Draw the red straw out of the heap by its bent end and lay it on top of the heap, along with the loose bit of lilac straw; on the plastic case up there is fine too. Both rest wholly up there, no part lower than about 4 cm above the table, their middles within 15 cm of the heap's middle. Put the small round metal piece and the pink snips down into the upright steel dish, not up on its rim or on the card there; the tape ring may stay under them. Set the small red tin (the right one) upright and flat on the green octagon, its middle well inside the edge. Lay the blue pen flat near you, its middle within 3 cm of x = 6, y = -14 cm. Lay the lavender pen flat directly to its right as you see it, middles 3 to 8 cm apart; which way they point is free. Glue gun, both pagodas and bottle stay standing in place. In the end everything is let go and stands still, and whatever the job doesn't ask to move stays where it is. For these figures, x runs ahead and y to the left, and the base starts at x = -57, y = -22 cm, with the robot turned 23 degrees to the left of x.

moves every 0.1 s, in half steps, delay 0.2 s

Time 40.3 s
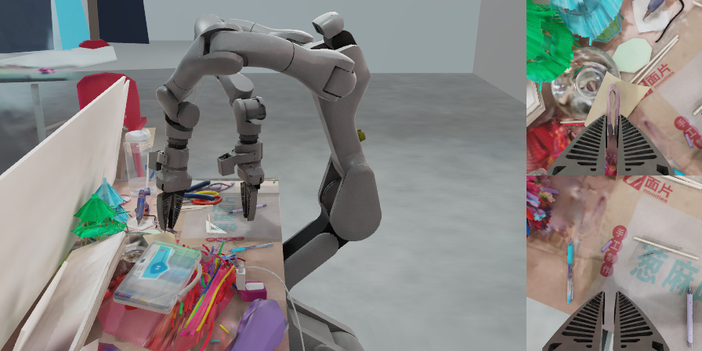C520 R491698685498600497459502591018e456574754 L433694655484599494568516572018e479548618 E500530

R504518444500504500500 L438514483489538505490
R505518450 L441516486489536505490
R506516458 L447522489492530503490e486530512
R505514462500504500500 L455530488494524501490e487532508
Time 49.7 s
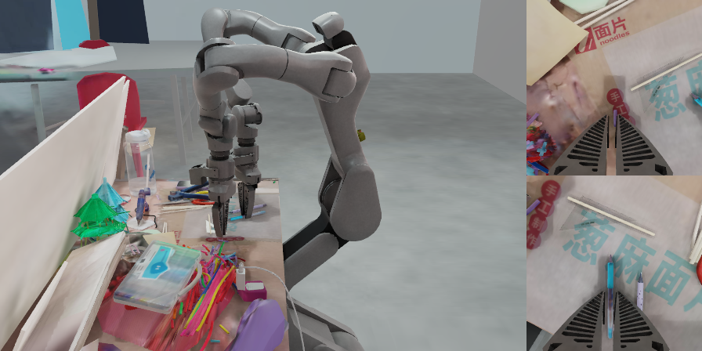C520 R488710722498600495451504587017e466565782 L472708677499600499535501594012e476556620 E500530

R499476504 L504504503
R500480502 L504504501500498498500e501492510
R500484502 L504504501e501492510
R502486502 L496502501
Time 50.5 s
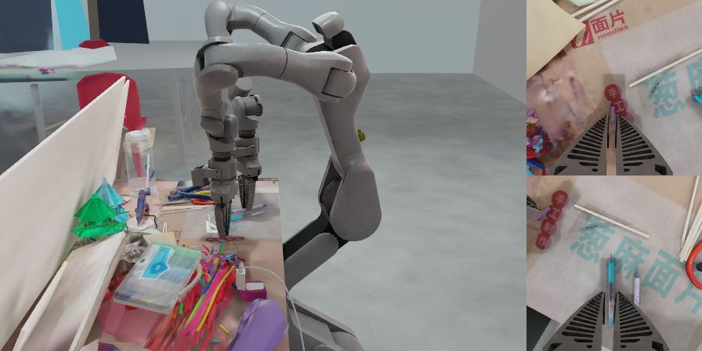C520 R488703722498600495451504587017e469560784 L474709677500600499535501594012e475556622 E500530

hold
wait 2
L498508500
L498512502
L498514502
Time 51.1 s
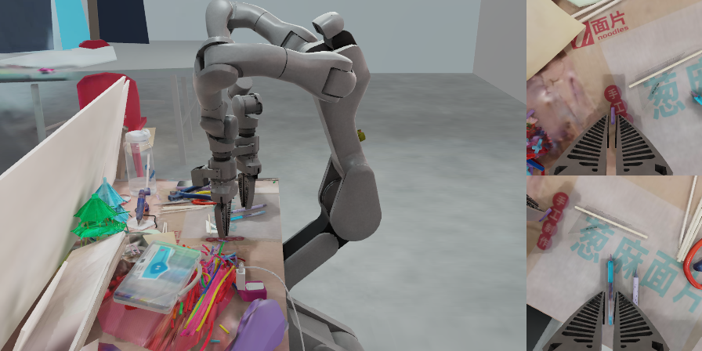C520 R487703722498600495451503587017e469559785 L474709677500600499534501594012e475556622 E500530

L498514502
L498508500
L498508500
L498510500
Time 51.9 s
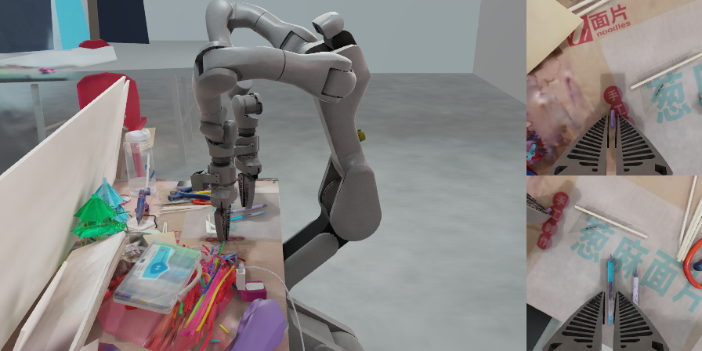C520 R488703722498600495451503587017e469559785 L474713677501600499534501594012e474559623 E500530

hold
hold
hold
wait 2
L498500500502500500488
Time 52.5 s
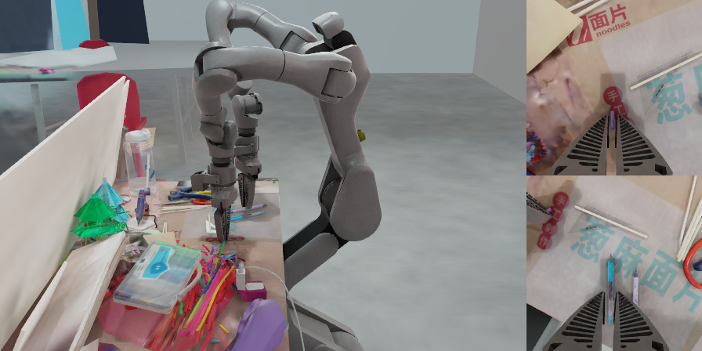C520 R488703722498600495451503587017e469559785 L474713677500600499534501594012e474559623 E500530

L498500500502500500488
hold
hold
hold
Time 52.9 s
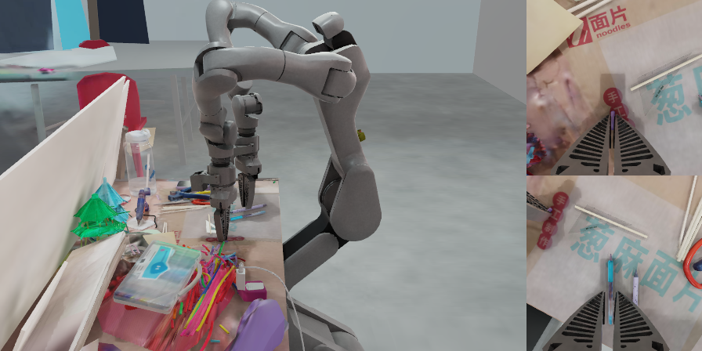C520 R488703722498600495451503587017e469559785 L473713677500600500534500594005e475558622 E500530

L502466500
L502430500
L498444500
L496478497
hold
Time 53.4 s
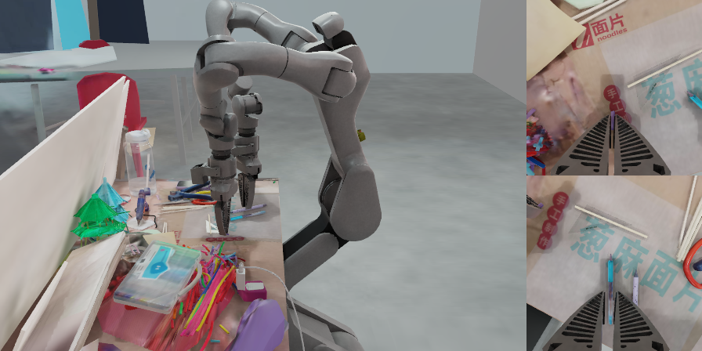C520 R488703722498600495451503587017e469559785 L473705678500600500534500594005e476554621 E500530

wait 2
R481492504502488500500 L496484473500500502496
R465486505504478503500 L489472448500502502496
R447482507503474505500 L480466439501504504496
R447482507503472505500 L478464438503504505496
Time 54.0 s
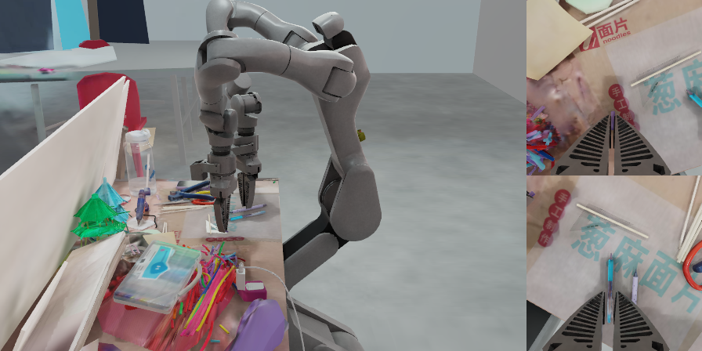C520 R486701723499600496445503583017e469556784 L473702672500600499535501594005e479550616 E500530

R443482506505472505500e503482492 L480464437503504505496
R445482507505474505500e501490494 L480464439501504504496
R449484507503474505500 L480464439501504504496
R447482507503472505500 L478464438503504505496
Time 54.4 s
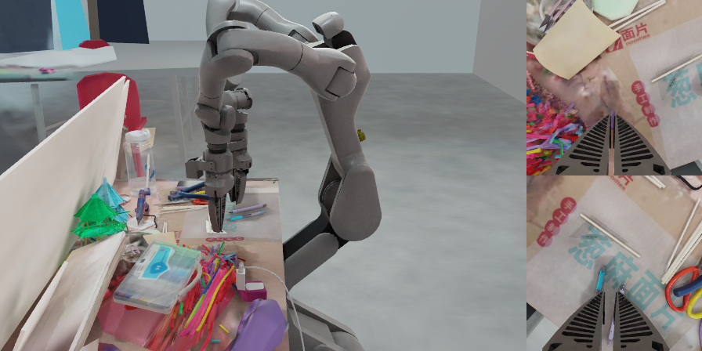C520 R477698725498600499430499572017e470551781 L470696659497600501537500593005e486544606 E500530

R447482507505474505500 L480464439503504505496
R445482507505474505500 L480466437503504505496
R447482507505472505500e501492496 L480468437501504504496
R446482509503472505500e502496500 L480470439501504504496
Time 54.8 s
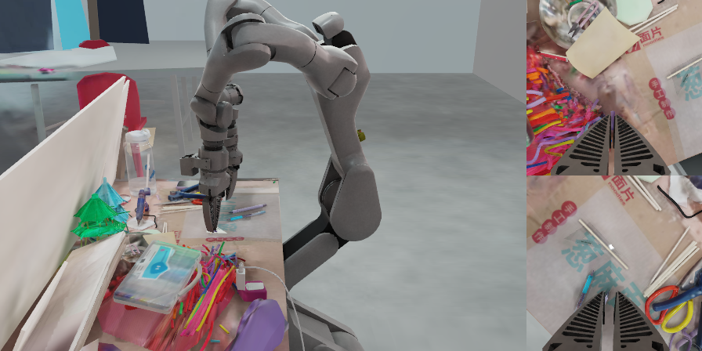C520 R468695726496600501418496557017e470548779 L467690646495600502541500591005e495540596 E500530

R451484507503474505500 L477474434501504504496e552506443
R449482507505474505500 L477476430503502505496e554514441
R449480505505474505500 L481480435503502505496
R449480507503474505500 L479482433
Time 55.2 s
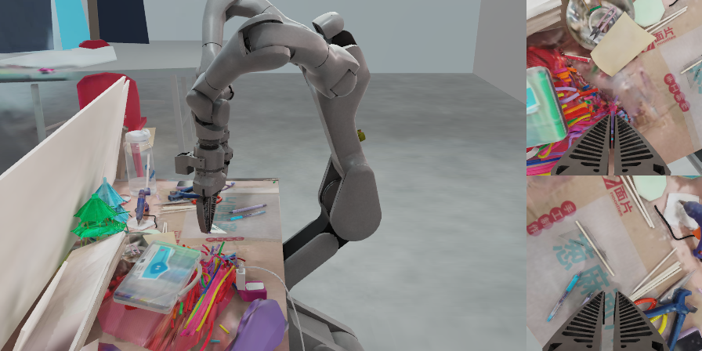C520 R459691728493600503409492540017e470546778 L463685633493600503544500590005e504539586 E500530

R449482507503474505500 L477486430501502504496
R449482507503476505500 L479488431501504504496e548526456
R449480505505474505500 L481490431e548530458
R449480505505474505500 L483494429504502503496
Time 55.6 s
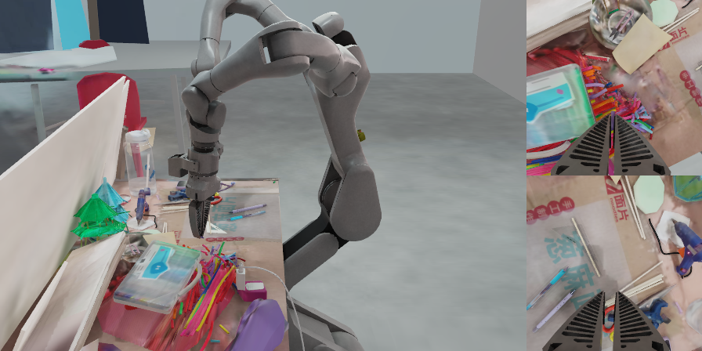C520 R450688729490599504403490523017e471544777 L459682620490599504547501588005e514542578 E500530

R449482507504474503500e503502508 L485496429504502503496
R449482507504474503500e505504511 L485492431504502503496
R449482507503474505500 L481492429501502504496e532502486
R451482503503476505500 L483492431501502504496e527496494
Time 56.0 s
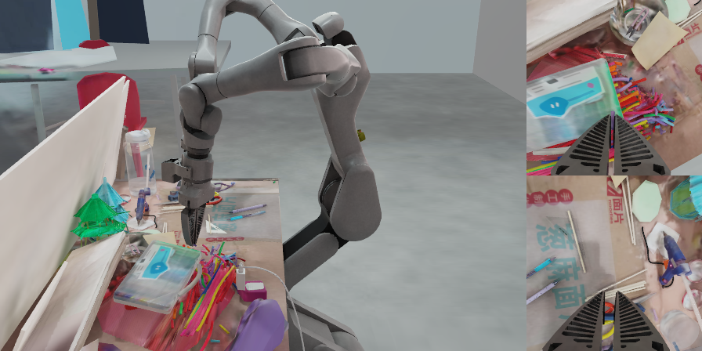C520 R441685731488599506401488504017e472543777 L456682605489599506549500587005e521547572 E500530

R443480504505470505500 L474500452501502506496
R433478505505464505500 L476518470
R428480506508462503500 L487526488
R427482504508462503500 L494526497
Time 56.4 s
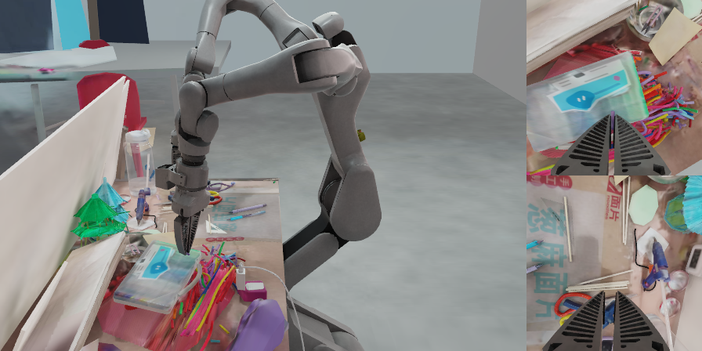C520 R430681734484598507403485482017e473541777 L453683595486599507550501586005e525548570 E500530

R427486504508462503500e500502502 L496518499
R429488504510462503500e497510506 L496512497
R432496507510462501500 L496504497
R432502509510462501500 L494500497e495490505
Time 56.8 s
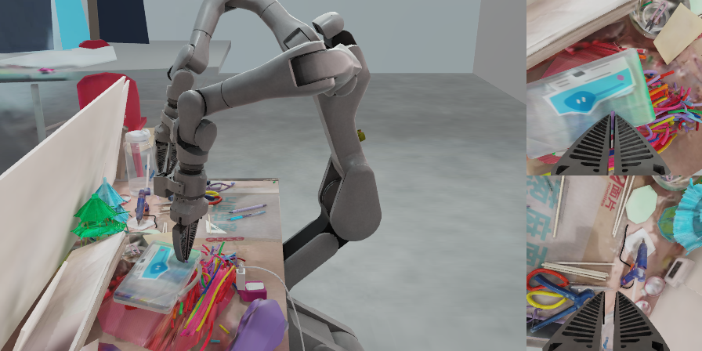C520 R415678736479597509412485456017e473540776 L453687595487599507550500587005e523549570 E500530

R430502507512462502500 L494500497500500502514e495490505
R432504507512462502500e484526500 L492496499500500502509
R436504507512462500500e485534506 L498466498500500500507
R442508508510466499500 L507440495
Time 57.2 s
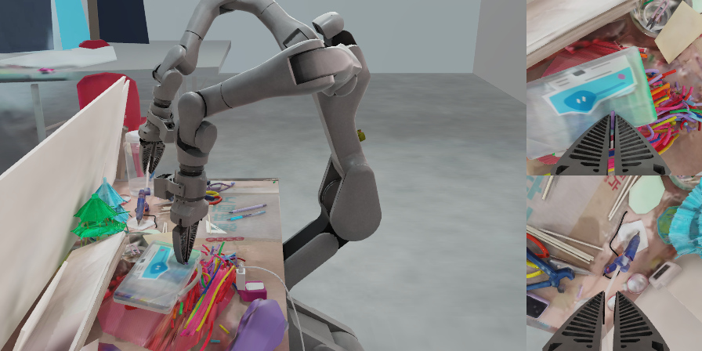C520 R400677738474596511427488432017e472542775 L453687595487599507550501586013e523548571 E500530

R459506503508476499500 L505446497
R457506506510474499500 L502474498
R442504510512466500500e484538502 L504496501
R438514514514466500500e479550503 L506502501
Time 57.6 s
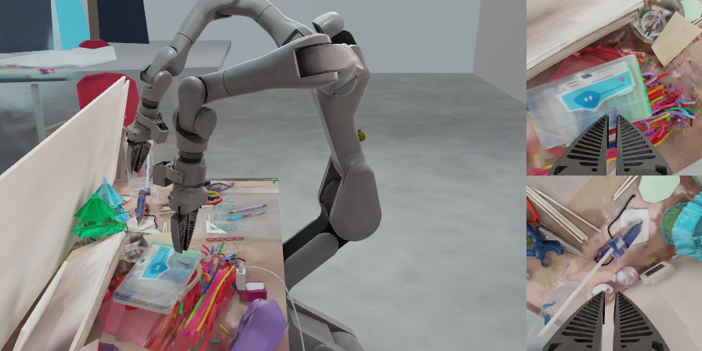C520 R390677739472595512442493419017e469547775 L453678594486599506550501586013e526545571 E500530

R445526517512472498500 L506502501
R463550519508480497500 L506502501
R473566519504488499500 L506502501
R488556516502494498500e487550506
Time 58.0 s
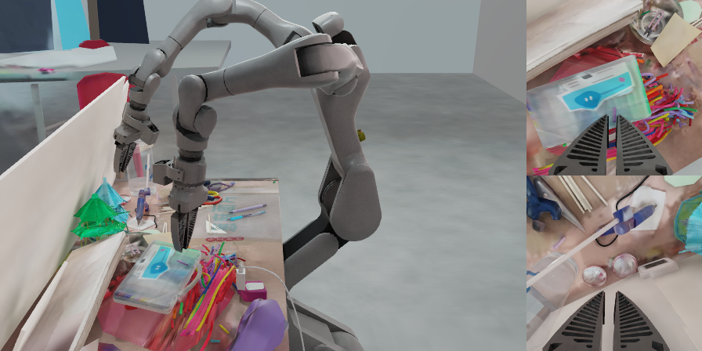C520 R377680743468594514459500409017e466553774 L453678594487599506550501586013e526545571 E500530

R500500500500500500500 L500500500 B500500500
R500500500 L500500500 B500500500
R490510501
R500508498
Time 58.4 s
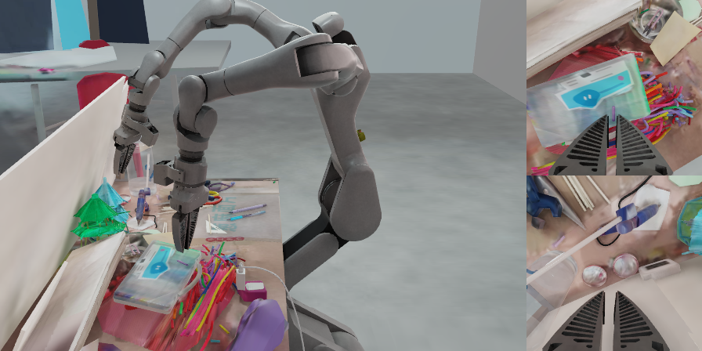C520 R378680743468594514458500409017e466554774 L454678594487599507550501586013e526545571 E500530

R503504496
R503502496
R503502496
R512518498502480498500
R524534501503464496500
R529546508503464494500
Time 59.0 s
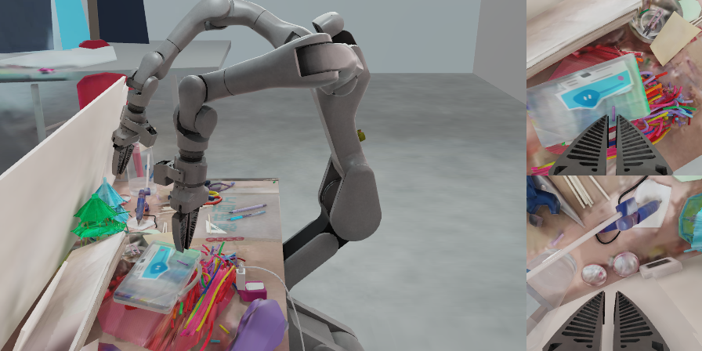C520 R378681743468594513463500407017e465555775 L454678594487599507550501586013e526545571 E500530

R521542509501470494500e506532533
R506548513501482496500e498550528
R495556520501496496500
R487554518
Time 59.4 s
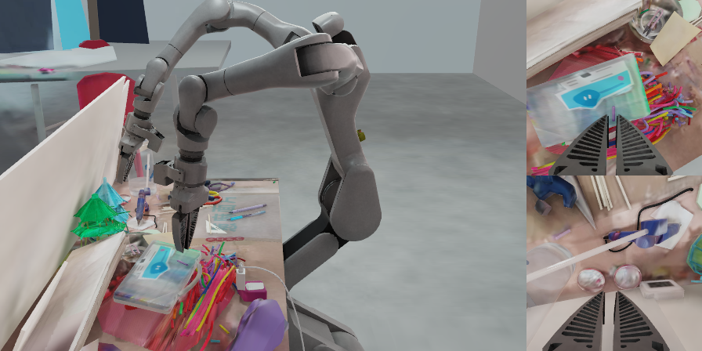C520 R381690744468594507484502401017e465559777 L454678594487599507550501586013e526545571 E500530

R486546512
R489538509e494542503
R495522505e499532508
R500522512
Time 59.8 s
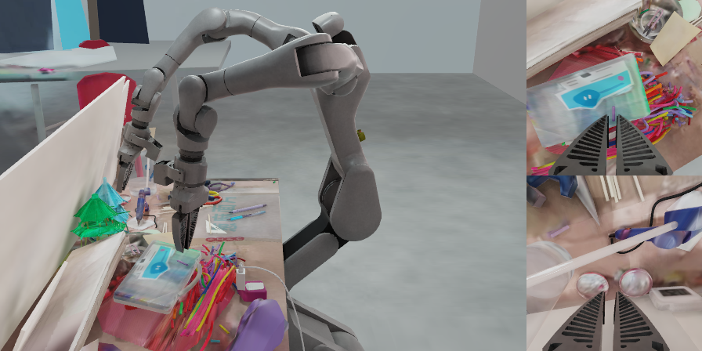C520 R377698746468595507484502401017e464566778 L454678594487599507550501586013e526545571 E500530

R495520509
R493518507
R495516503
R495514503
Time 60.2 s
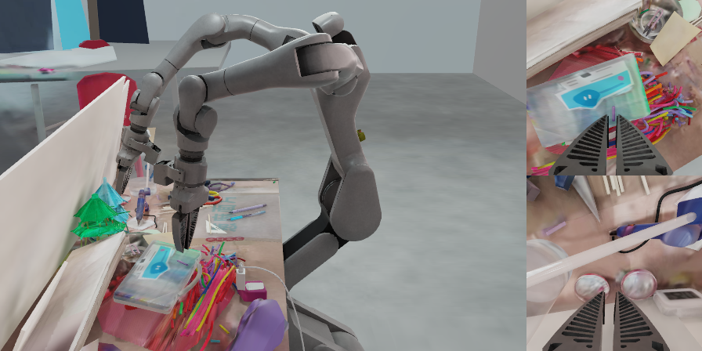C520 R377701748469595508483502401017e463571778 L454678594487599507550501586013e526545571 E500530

R495512503
R495512503
R496512501
R498508502
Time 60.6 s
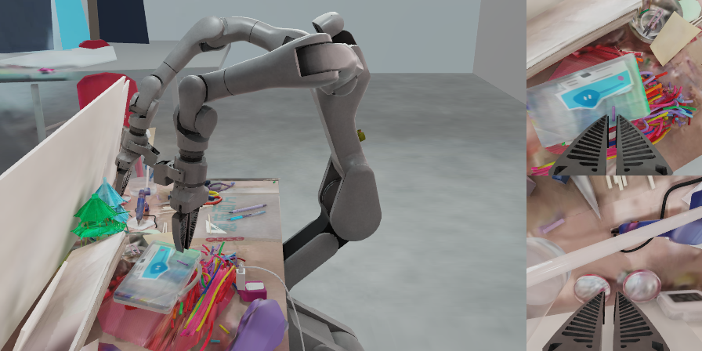C520 R376704749469595508483502401017e463573777 L454678594487599507550501586013e526545571 E500530

hold
hold
hold
hold
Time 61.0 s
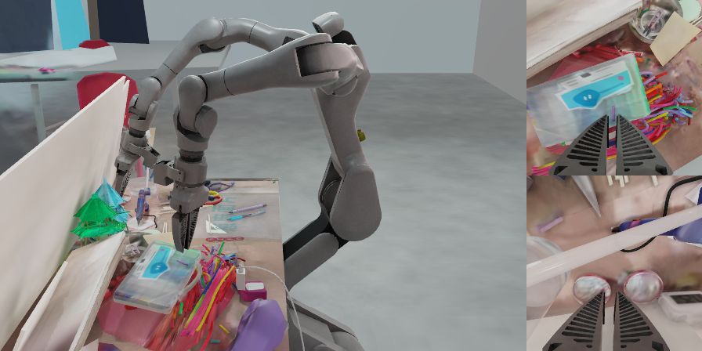C520 R375705749469595508484503401017e462574777 L454678594487599507550501586013e526545571 E500530

hold
R498512500
R494522501
R496522501
R500516500
R502508500
hold
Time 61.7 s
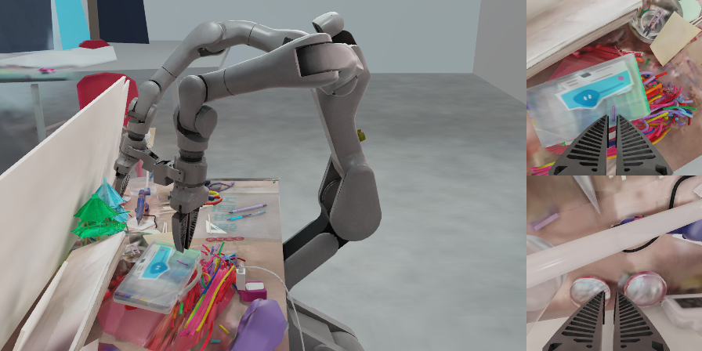C520 R375708749469595508484503401017e462576776 L454678594487599507550501586013e526545571 E500530

R498498500500500502482
R498498502500500502482
hold
R498498502
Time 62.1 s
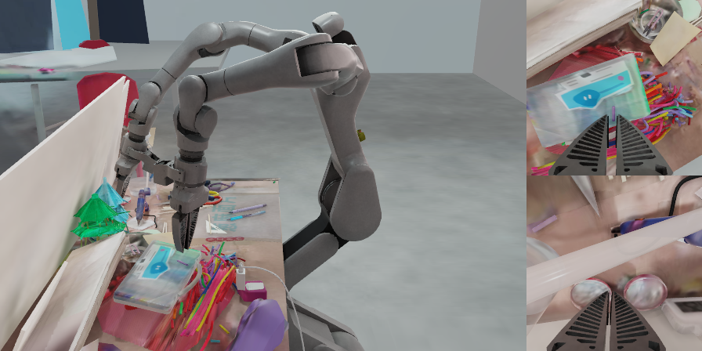C520 R375709748469595507484503401002e462577776 L454678594487599507550501586013e526545571 E500530

hold
hold
R504486503
R508472501
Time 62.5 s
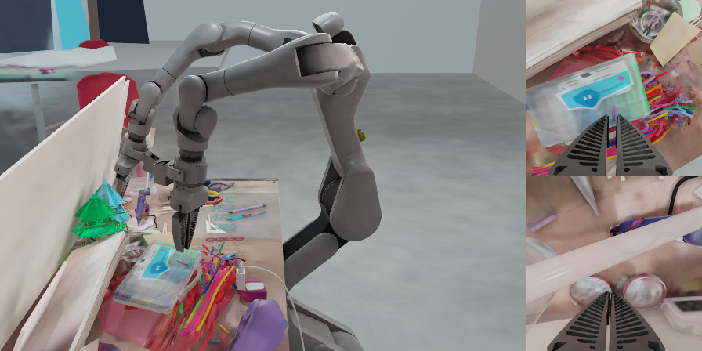C520 R375709748469595507484502401002e462576777 L454678594487599507550501586013e526545571 E500530

R515450494
R522436485
R525426477
R528424475e523458527
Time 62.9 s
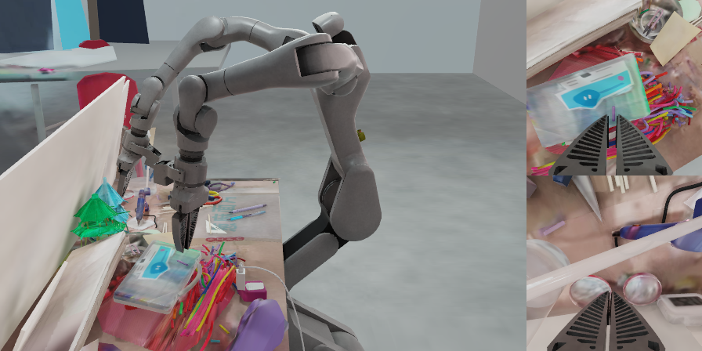C520 R378701747469595508485503401002e464570779 L454678594487599507550501586013e526545571 E500530

R530422476e525460528
R530424476
R528422474
R528422472
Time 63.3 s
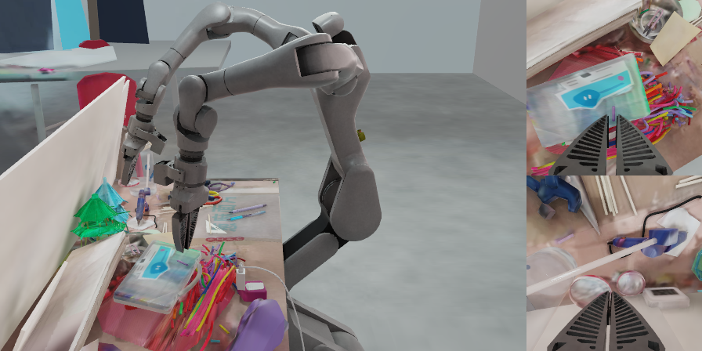C520 R385687744469595508484503401002e468562783 L454678594487599507550501586013e526545571 E500530

R515450480
R504478488
R501496496
hold
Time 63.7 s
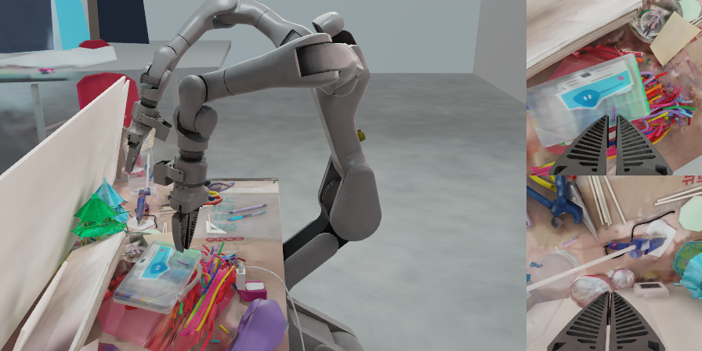C520 R388677740468595508484503401002e471555785 L454678594487599507550501586013e526545571 E500530

hold
hold
hold
hold
hold
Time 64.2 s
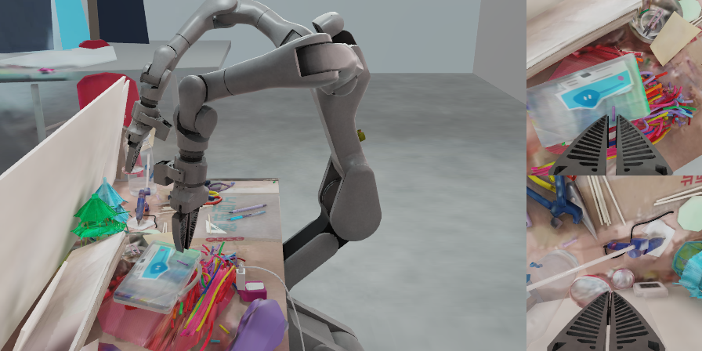C520 R388677740469595507484502401002e471555785 L454678594487599507550501586013e527545571 E500530

R511488479498492498498 L519500523498500498506
R522476459498484498498 L540500544498500498506
R527474451500482498498 L548500551
R528486445502482500498 L546498549499500496500
R533496438502480498498 L548498551e499484508
R535500434500480498498 L550500549497500495500
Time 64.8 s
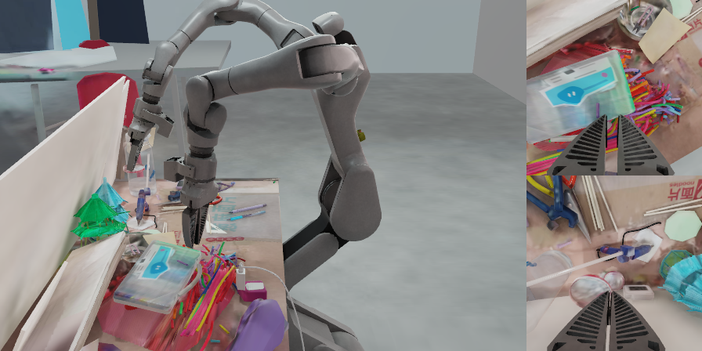C520 R392673731469595504494502400002e471553784 L461678603488599506550500587018e528545571 E500530

R524500457500486500498 L526496534
R526502457502486500498 L526498532
R528500443502484500498 L540500544498500498500
R533500432500480500498e488506482 L547498555
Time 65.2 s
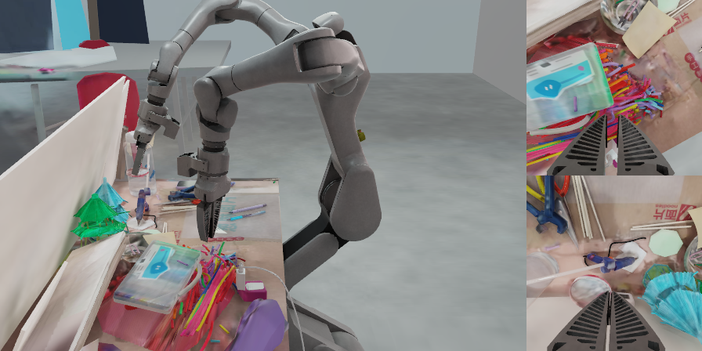C520 R398673721469595500504502400002e470551781 L469678611491599504549501587018e528542572 E500530

R526504457500486500498e491510493 L530498534498500498500
R529510462500488498498 L530498534e492506499
R531508448502484498498 L538500544499500496500e490508499
R535508434502480498498 L553504558
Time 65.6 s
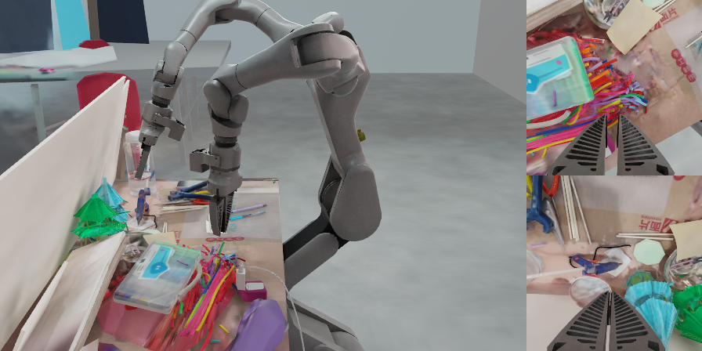C520 R403672710469595497514501401002e468551777 L476678619492600503549502587018e527540573 E500530

R526510459502486498498 L536506535
R527520461500486498498 L530514528499500496500
R533530450500480500498 L534526535
R534532446500480500498 L537528537497500495500e460512509
